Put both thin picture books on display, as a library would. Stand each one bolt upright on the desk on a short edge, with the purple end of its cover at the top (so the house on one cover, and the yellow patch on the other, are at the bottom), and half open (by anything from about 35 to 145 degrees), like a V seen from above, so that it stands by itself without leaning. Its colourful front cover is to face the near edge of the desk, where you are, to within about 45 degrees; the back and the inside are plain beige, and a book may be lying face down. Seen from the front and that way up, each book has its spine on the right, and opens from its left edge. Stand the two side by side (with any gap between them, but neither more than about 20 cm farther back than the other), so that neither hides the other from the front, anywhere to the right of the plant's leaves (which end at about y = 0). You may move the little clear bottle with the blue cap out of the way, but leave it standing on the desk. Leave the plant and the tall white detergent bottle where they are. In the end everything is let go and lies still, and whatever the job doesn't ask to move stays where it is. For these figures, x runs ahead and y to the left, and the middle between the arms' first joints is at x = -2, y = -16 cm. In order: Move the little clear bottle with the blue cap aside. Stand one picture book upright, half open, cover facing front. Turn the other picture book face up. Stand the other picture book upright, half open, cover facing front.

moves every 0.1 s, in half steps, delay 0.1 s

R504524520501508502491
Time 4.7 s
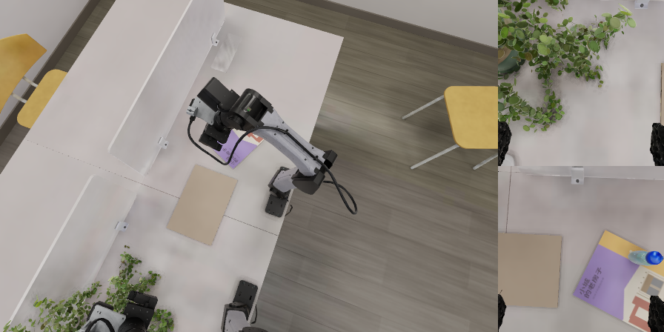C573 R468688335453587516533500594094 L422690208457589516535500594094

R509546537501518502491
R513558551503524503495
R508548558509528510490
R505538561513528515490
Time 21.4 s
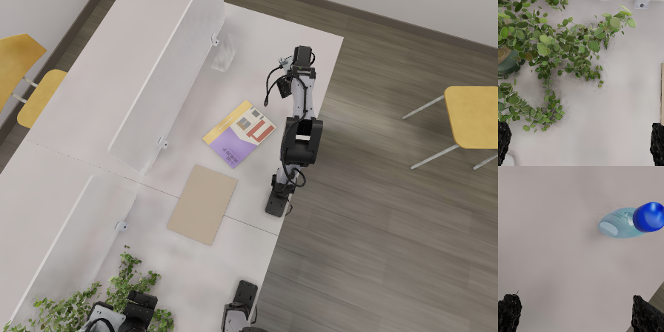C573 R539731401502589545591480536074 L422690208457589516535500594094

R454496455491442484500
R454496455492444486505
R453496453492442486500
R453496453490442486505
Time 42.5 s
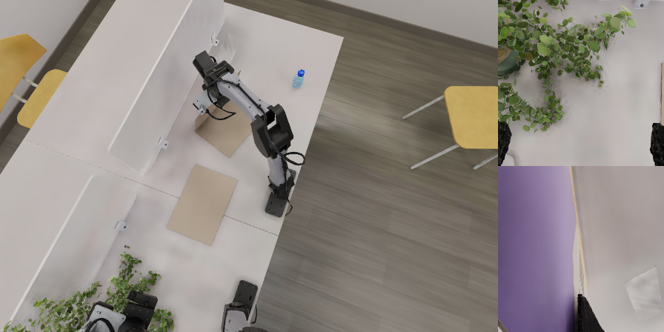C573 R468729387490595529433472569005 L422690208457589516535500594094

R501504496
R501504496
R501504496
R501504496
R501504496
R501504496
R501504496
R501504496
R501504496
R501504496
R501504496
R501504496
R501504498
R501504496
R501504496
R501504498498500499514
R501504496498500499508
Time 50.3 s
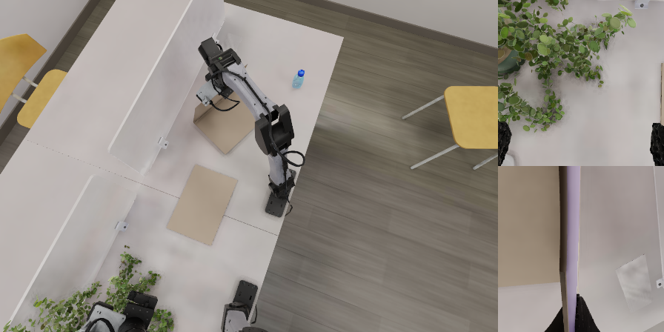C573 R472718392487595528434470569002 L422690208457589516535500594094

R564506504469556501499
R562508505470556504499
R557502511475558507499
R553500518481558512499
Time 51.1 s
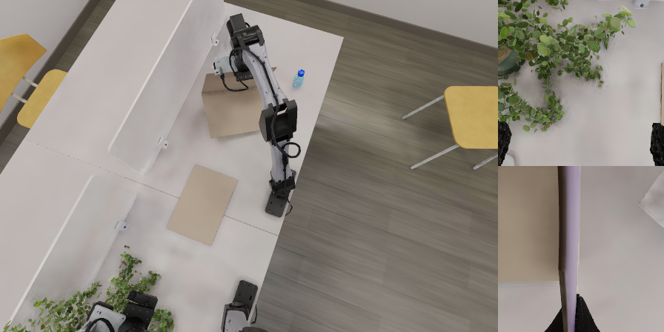C573 R491712401488597523482475595002 L422690208457589516535500594094

R538500522490558517499
R533496522493558519499
R532494524493558521499
R532494524493560521499
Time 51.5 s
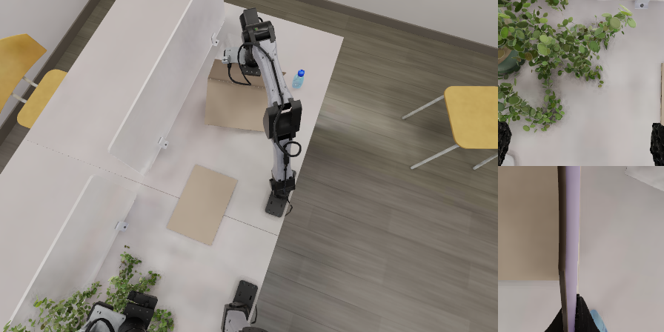C573 R499710405487596525510476597002 L422690208457589516535500594094

R530492525495560520499
R527492528495558520499
R525492528496558522499
R524492533496558524499
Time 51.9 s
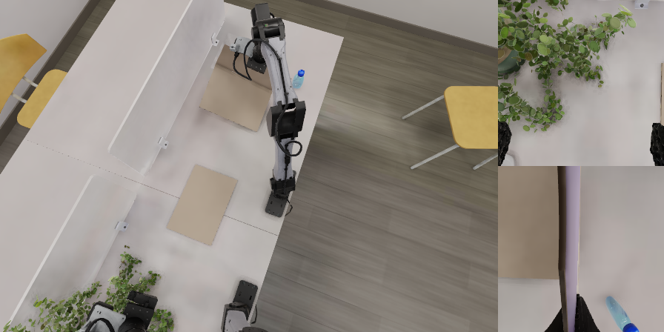C573 R505707408486595528538479590002 L422690208457589516535500594094

R524490533498560523499
R525488536500560523499
R524486541504560522499
R522486539506560521499
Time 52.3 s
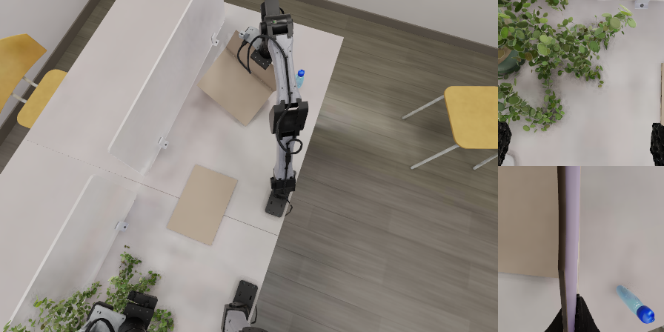C573 R510704411485594531562484577002 L422690208457589516535500594094

R521486538508560521499
R520484540511562518499
R520480542517562516499
R522480541520564513499
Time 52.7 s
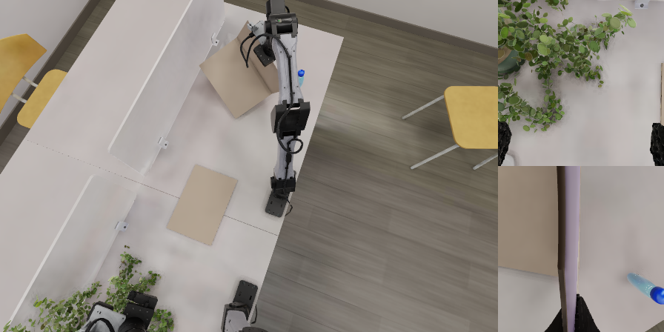C573 R513703412486593533581492557002 L422690208457589516535500594094

R526480538521566508499
R526470532524568505499
R524458533528570502499
R523452531533570499499
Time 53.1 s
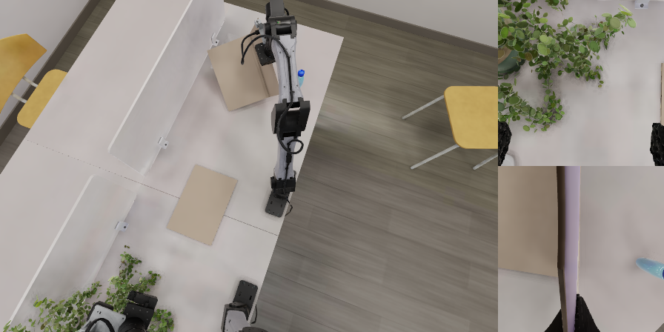C573 R515706414492594535595496532002 L422690208457589516535500594094

R516452533535570498499
R511454532539568497499
R513450538543568496499
R513448544551566496499
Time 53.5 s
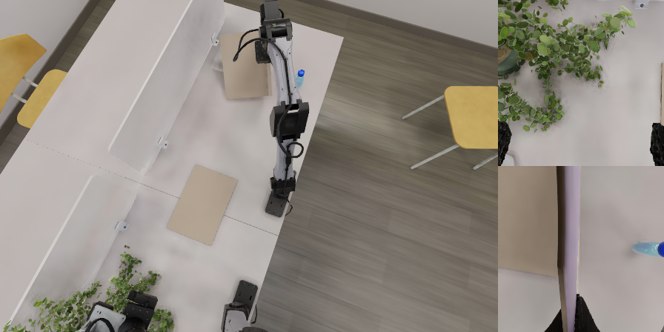C573 R516705414503592539600495504002 L422690208457589516535500594094

R510444549557564496499
R510452541551552496499
R509456533545540497499
R512460526539532497499
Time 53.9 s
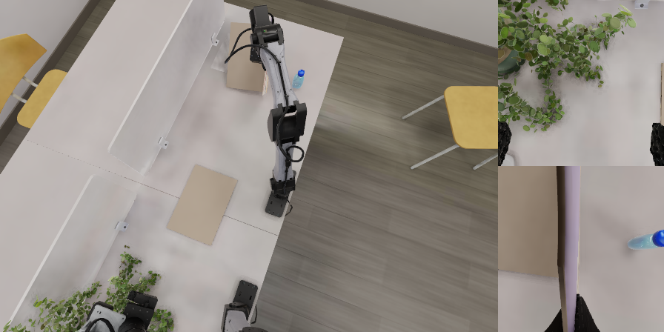C573 R515706415514588546598494481002 L422690208457589516535500594094

R512462519532526497499
R509462518532522495499
R509462518529520494499
R508464514529518494499
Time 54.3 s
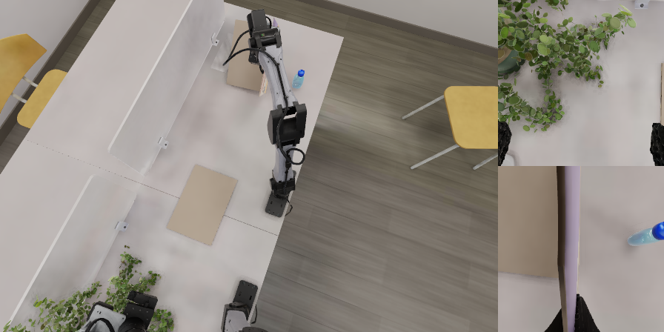C573 R515708414517587547596495474002 L422690208457589516535500594094

R507462517529516494499
R507460519527514494499
R508458521527512494499
R509456523527510492499
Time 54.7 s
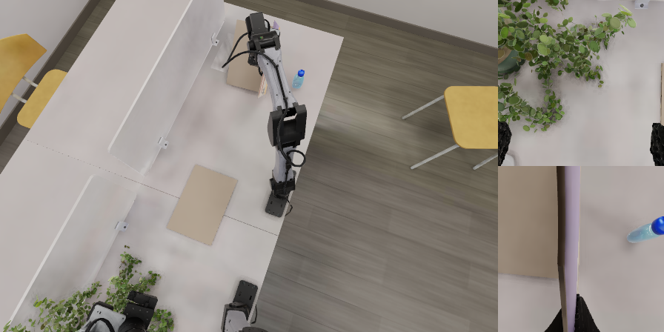C573 R515709414518586547596496471002 L422690208457589516535500594094

R509456523527510492499
R509456523527510492499
R509456523527510492499
R509458523525510493499
R511466522521510494499
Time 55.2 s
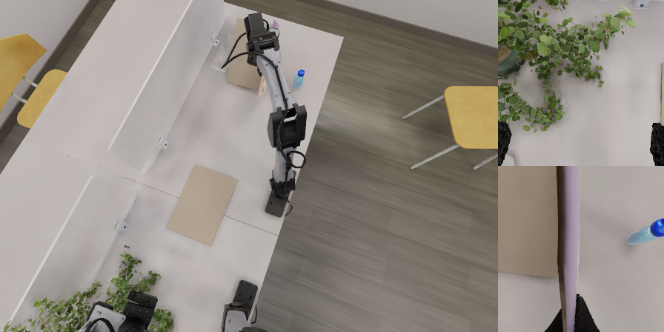C573 R514707414519585550595496470002 L422690208457589516535500594094

R512476519515508496499
R510488514510506497499
R504496507
hold
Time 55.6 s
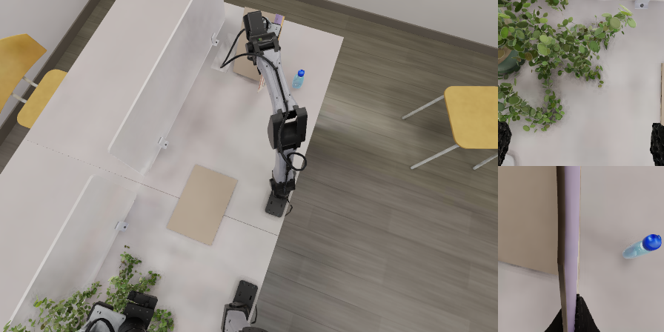C573 R516703416523580556594496466002 L422690208457589516535500594094

hold
R501504498
R499504498
R499504498
R499504498
R499504498
R499504498
R499504498
R499504498
R505522517
R511542538500498500499
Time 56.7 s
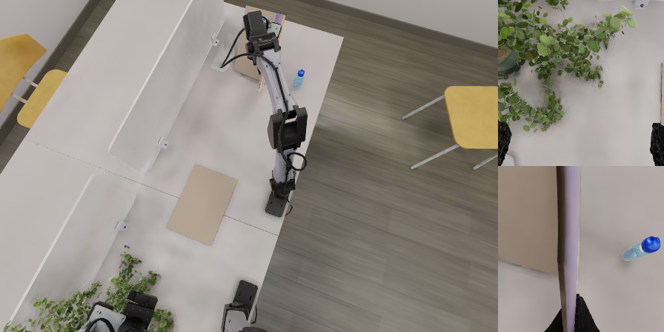C573 R516703417524579556594497465002 L422690208457589516535500594094

R514556548
R511566553
R506564550
R501562548
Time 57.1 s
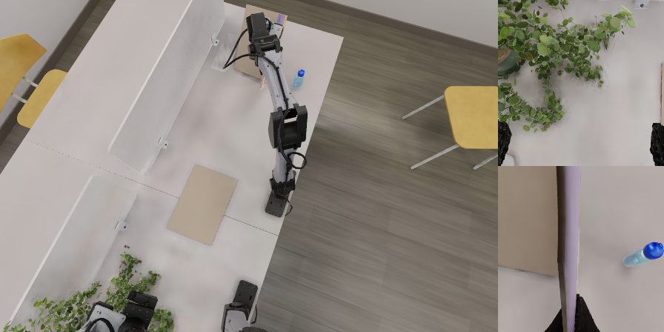C573 R518707420524578558593497464002 L422690208457589516535500594094

R498554538496494499499
R496548530494494500499
R498534536502496499499
R499522546508498500499
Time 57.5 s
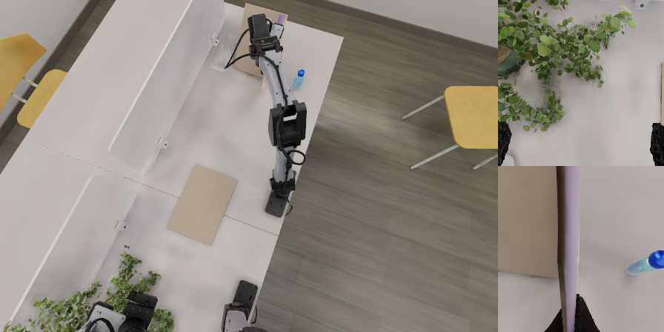C573 R519709423525577559593497464002 L422690208457589516535500594094

R492524521520498496499
R486528494527500492499
R484526465534500488499
R473504451537498485499
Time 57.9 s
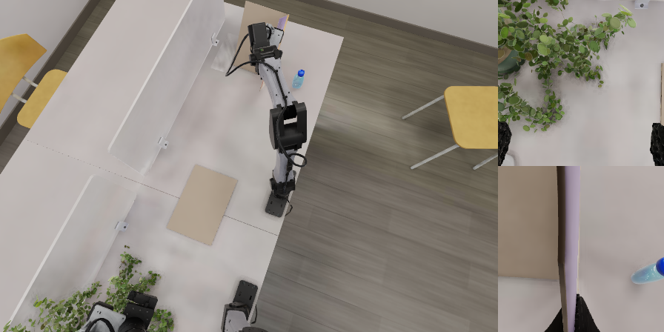C573 R519715423527571565593500462002 L422690208457589516535500594094

R470498453541496484499
R473502458544498485499
R475508464546500485499
R475506465546500485499
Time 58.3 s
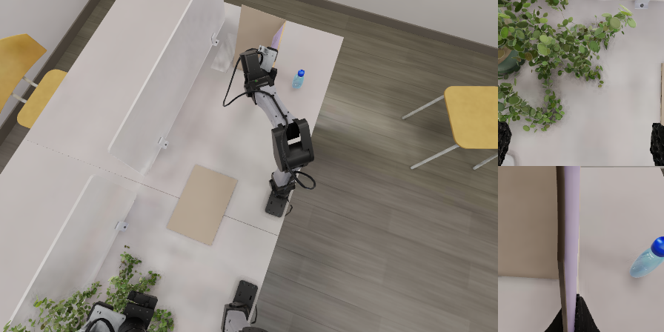C573 R515718412530556577593501463002 L422690208457589516535500594094

R476504467548502486499
R478504467549502490499
R478504467552502493499
R480504468555504495499
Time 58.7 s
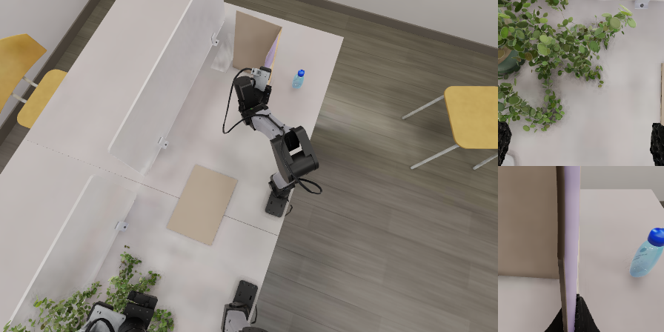C573 R512724403533537587593501464002 L422690208457589516535500594094

R483508476542502494499
R487506489529502494499
R489506497521502494499
R491508498515502496499
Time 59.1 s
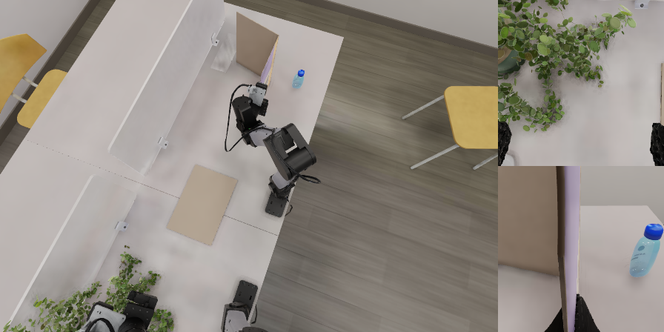C573 R511729397534522591593502465002 L422690208457589516535500594094

R489510499511500495499
R489510499507500496499
R489512499505500496499
R491516498505498494499
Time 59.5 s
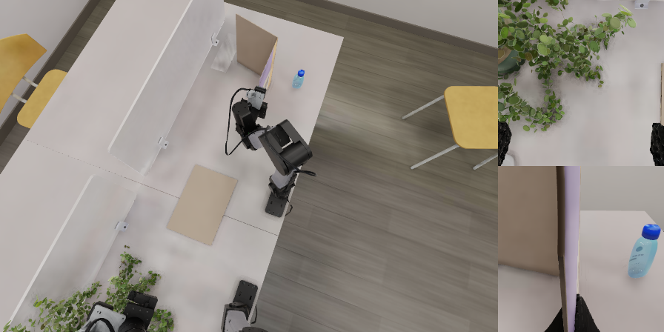C573 R510730396535517592593501464002 L422690208457589516535500594094

R491520498503498495499
R491524498502498493499
R492520500500498494499
R492518500498498494499
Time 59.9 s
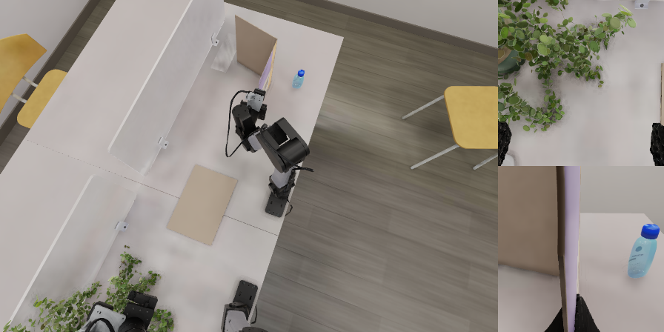C573 R510731395535515592593501464002 L422690208457589516535500594094

R492518502496498495499
R492518502496498495499
R492518502496498495499
R492518502496498495499
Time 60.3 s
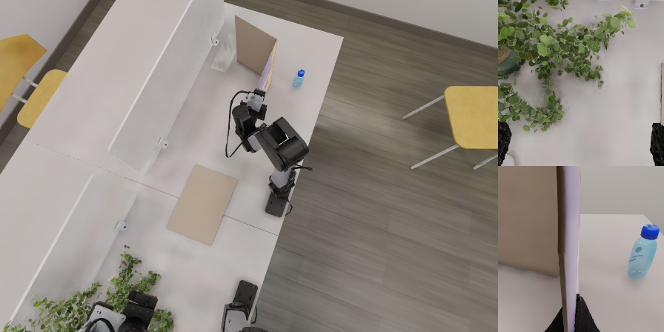C573 R510731395535514593593501464002 L422690208457589516535500594094

R492518502
R494518502495498497499
R494518502493496498499
R494518502493496498499
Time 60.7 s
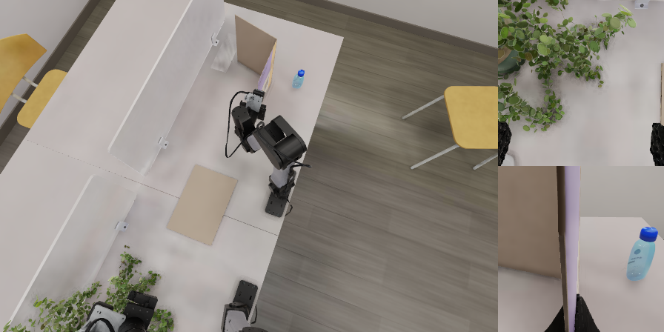C573 R510731395536512592593500463002 L422690208457589516535500594094

R494518502493496498499
R494516502493496498499
R496516501493498498499
R496516499493498498499
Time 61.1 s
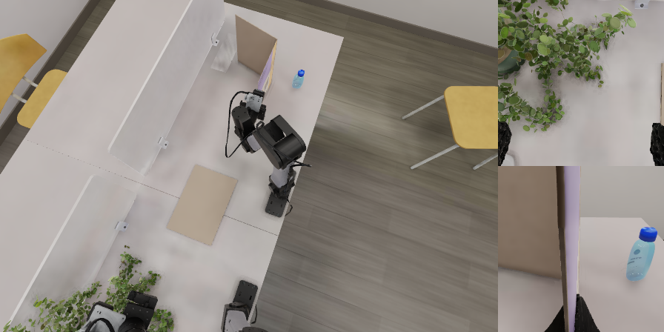C573 R510731395537512592593500463002 L422690208457589516535500594094

R496516501493498498499
R496516501493496498499
R496516499493496498499
R496516499493496498499
R496516499493496498499
R496516499493496498499
R496516499493496498499
R496512499493496498539
R496510499493496498539
R491502484495498497524
R489488470
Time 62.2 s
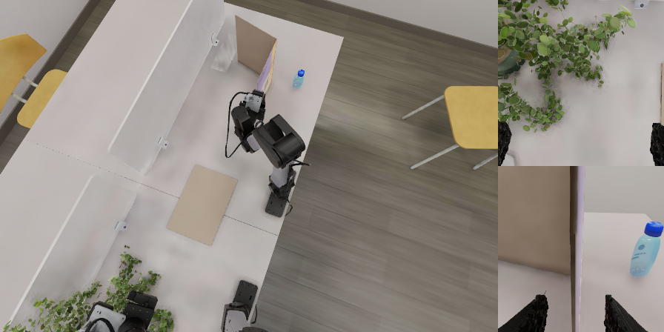C573 R509733395535514593594499465039 L422690208457589516535500594094

R485478448
R494468437502506499500
R504462441504510501500
R512466449504512499500
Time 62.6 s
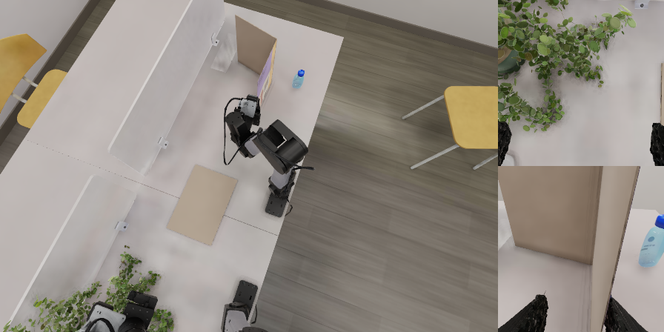C573 R502733389529516594596499471039 L422690208457589516535500594094

R518478453503514497500
R519482459501514496500
R519480463503514497500
R520476469503512497500
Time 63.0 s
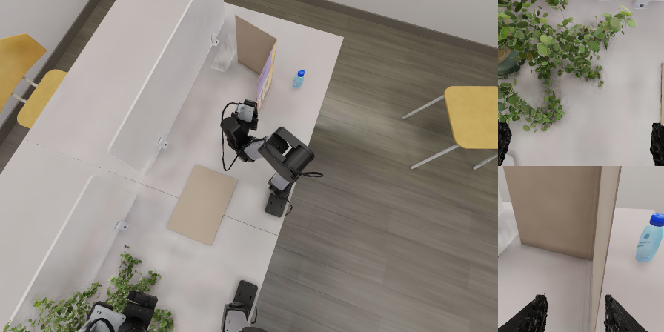C573 R501731383530516594595499470039 L422690208457589516535500594094

R521476471504512499500
R519476474504512499500
R519476474504510499500
R518476476505510496500
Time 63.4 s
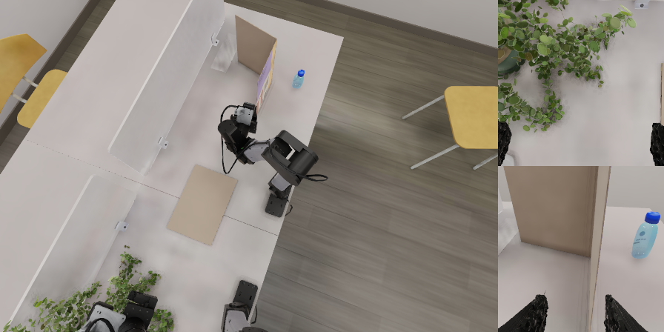C573 R500731380530517594595499469039 L422690208457589516535500594094

R520476482506510498500
R521478488506510498500
R523478491506510498500
R523478491506510498500
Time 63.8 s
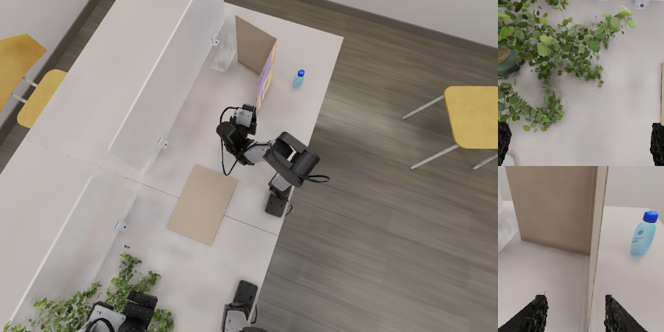C573 R500731379531517594595498469039 L422690208457589516535500594094

R523478491506510498500
R519482493504508499500
R513490494501506498500
R507500496
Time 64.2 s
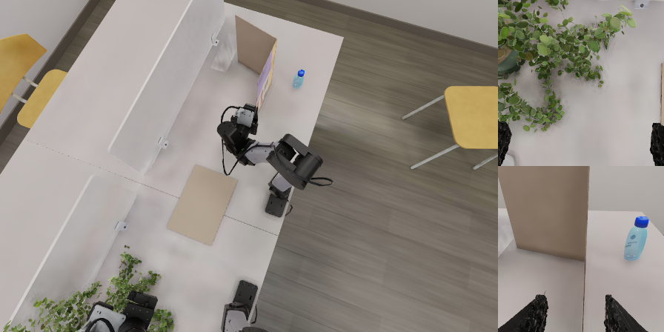C573 R502728378534514593594500466039 L422690208457589516535500594094

R504502499
hold
hold
hold
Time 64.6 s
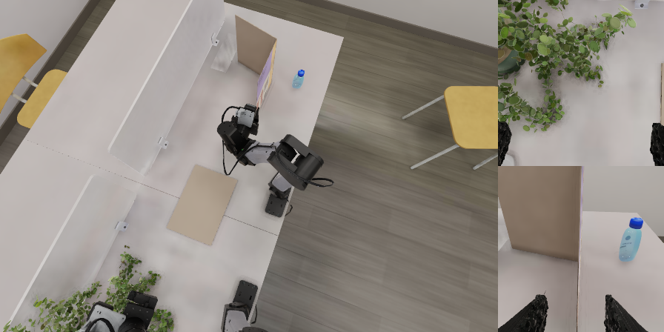C573 R502728378535514593594498465039 L422690208457589516535500594094

R496488495
R495472491
R485456471
R477442457
R468454440499490502500
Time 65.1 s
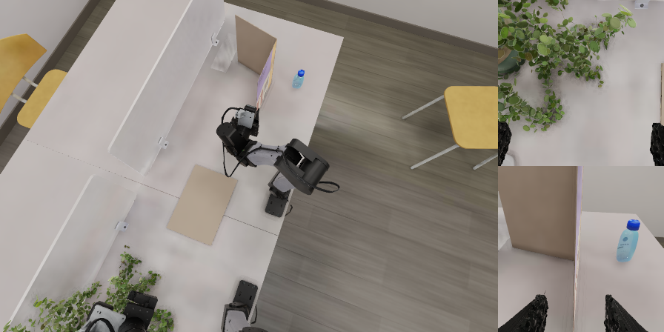C573 R501724374534514593594498466039 L422690208457589516535500594094

R471476427494480500500
R488498443490484495500
R488508443488480493508
R482510439486474494508
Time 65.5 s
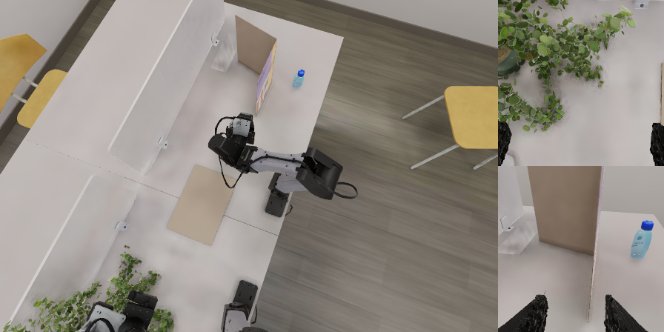C573 R496721364523517596597498477041 L422690208457589516535500594094

R468508424484462496509
R467508420483460499505
R467512420479460498507
R467516420477460494505
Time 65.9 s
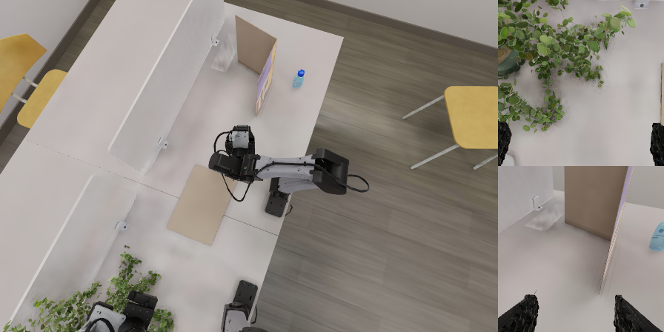C573 R491723352503523597600495499052 L422690208457589516535500594094

R481510447482476497500
R484512446482476495506
R480512439480474495506
R478506446482476497500
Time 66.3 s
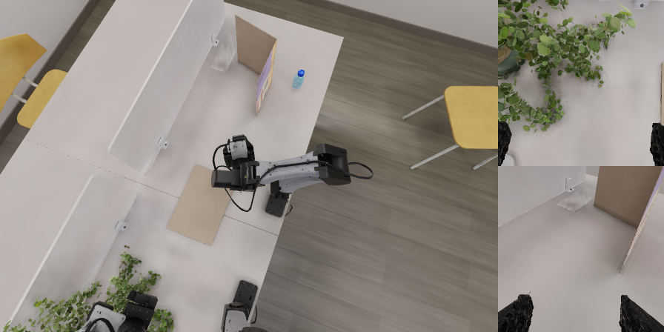C573 R486725342486531594598493517060 L422690208457589516535500594094

R477508442482476495505
R477512436481474491505
R478508444483476490500
R476510440482476489506
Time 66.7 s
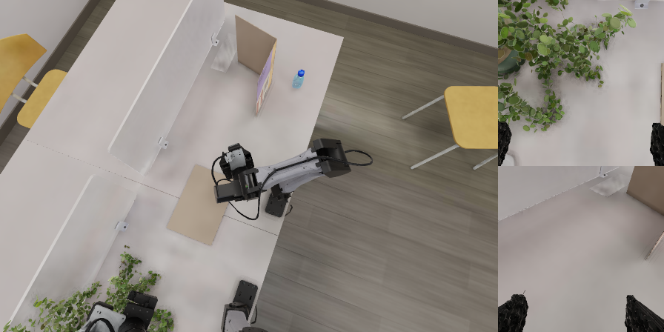C573 R482727332470538588594494535065 L422690208457589516535500594094

R475514434482474487506
R476512440484476488500
R475512436483476486505
R474512431483476484505
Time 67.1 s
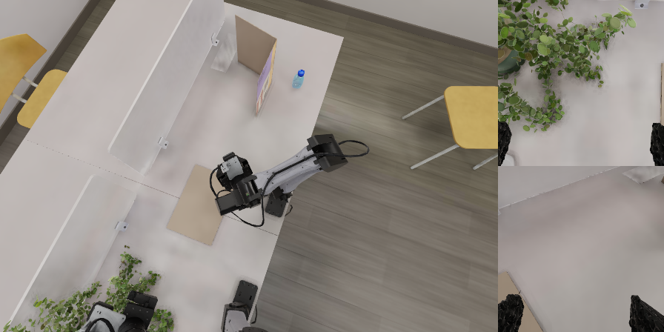C573 R478729322460546579587493548072 L422690208457589516535500594094

R475510436485478484500
R474512432485476484505
R473516429484474480505
R474514432486476481500
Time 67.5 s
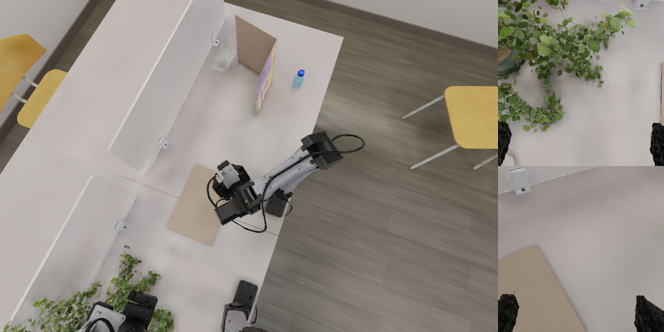C573 R474731313453554570580492560078 L422690208457589516535500594094

R470514425486472479500
R466514418486470479500
R465512421486472481500
R461512415486472481500
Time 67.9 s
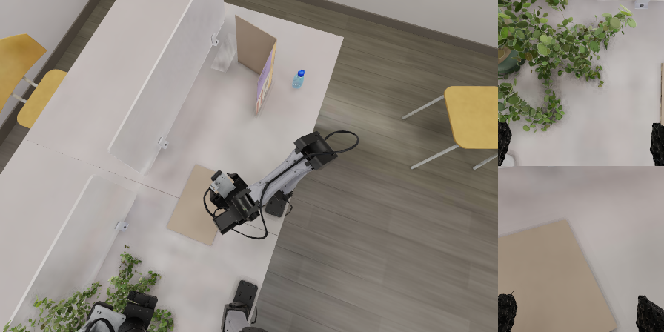C573 R471734303450562560570489570079 L422690208457589516535500594094

R459514410486470479500
R460514414486470481500
R459516410488470479500
R458516406487470477500
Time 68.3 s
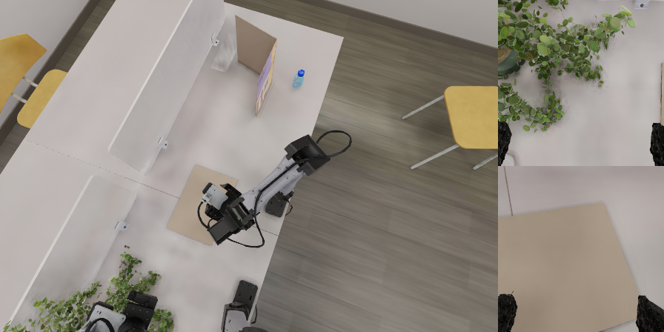C573 R467736292449570551559486579079 L422690208457589516535500594094

R461516407489470476500
R462516403489470476500
R463518402491470476500
R462518403493472477500
